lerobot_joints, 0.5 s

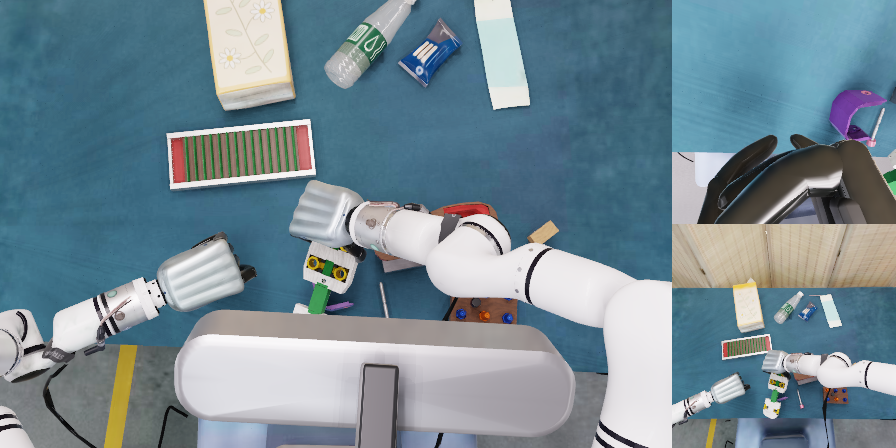R joints 88 -69 15 -89 -39 -6 -38, 358 5 156, -50 -10 -86, 36 88 -32, 73, tips -28 90 127, -40 148 140, -43 79 92, -54 79 74, -68 84 61. L joints -49 -82 25 -73 105 83 23, 324 164 109, -9 -31 -95, 27 -92 28, 11, tips 27 99 112, 52 112 132, 49 78 87, 63 78 74, 72 83 55. Camera 209 1 1117, 19 1 -98, 3 -100 0
{"right_j1.pos": 88.5, "right_j2.pos": -69.0, "right_j3.pos": 14.9, "right_j4.pos": -88.5, "right_j5.pos": -39.3, "right_j6.pos": -6.1, "right_j7.pos": -38.3, "right_grip.pos": 71, "right_thumb_x.pos": -28.1, "right_thumb_y.pos": 90.0, "right_thumb_z.pos": 127.4, "right_index_x.pos": -40.3, "right_index_y.pos": 147.9, "right_index_z.pos": 140.1, "right_middle_x.pos": -42.7, "right_middle_y.pos": 79.3, "right_middle_z.pos": 92.4, "right_ring_x.pos": -54.3, "right_ring_y.pos": 78.9, "right_ring_z.pos": 74.1, "right_little_x.pos": -68.4, "right_little_y.pos": 84.2, "right_little_z.pos": 61.4, "left_j1.pos": -49.1, "left_j2.pos": -82.1, "left_j3.pos": 24.6, "left_j4.pos": -72.9, "left_j5.pos": 104.5, "left_j6.pos": 82.8, "left_j7.pos": 23.4, "left_grip.pos": 11, "left_thumb_x.pos": 27.2, "left_thumb_y.pos": 99.1, "left_thumb_z.pos": 111.7, "left_index_x.pos": 52.5, "left_index_y.pos": 111.6, "left_index_z.pos": 131.9, "left_middle_x.pos": 49.4, "left_middle_y.pos": 78.0, "left_middle_z.pos": 86.6, "left_ring_x.pos": 63.3, "left_ring_y.pos": 78.2, "left_ring_z.pos": 73.9, "left_little_x.pos": 72.2, "left_little_y.pos": 83.5, "left_little_z.pos": 54.6}

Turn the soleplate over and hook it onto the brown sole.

{"right_j1.pos": 88.6, "right_j2.pos": -67.4, "right_j3.pos": 16.0, "right_j4.pos": -88.7, "right_j5.pos": -39.8, "right_j6.pos": -9.1, "right_j7.pos": -39.4, "right_grip.pos": 51, "right_thumb_x.pos": -28.3, "right_thumb_y.pos": 89.3, "right_thumb_z.pos": 128.0, "right_index_x.pos": -40.4, "right_index_y.pos": 147.6, "right_index_z.pos": 140.1, "right_middle_x.pos": -42.7, "right_middle_y.pos": 79.3, "right_middle_z.pos": 92.4, "right_ring_x.pos": -54.2, "right_ring_y.pos": 78.9, "right_ring_z.pos": 74.1, "right_little_x.pos": -68.4, "right_little_y.pos": 84.2, "right_little_z.pos": 61.4, "left_j1.pos": -50.3, "left_j2.pos": -83.1, "left_j3.pos": 21.9, "left_j4.pos": -75.9, "left_j5.pos": 111.3, "left_j6.pos": 84.5, "left_j7.pos": 34.2, "left_grip.pos": 27, "left_thumb_x.pos": 28.6, "left_thumb_y.pos": 97.4, "left_thumb_z.pos": 114.4, "left_index_x.pos": 52.9, "left_index_y.pos": 115.1, "left_index_z.pos": 133.3, "left_middle_x.pos": 49.4, "left_middle_y.pos": 78.0, "left_middle_z.pos": 86.6, "left_ring_x.pos": 63.2, "left_ring_y.pos": 78.2, "left_ring_z.pos": 73.8, "left_little_x.pos": 72.2, "left_little_y.pos": 83.5, "left_little_z.pos": 54.6}
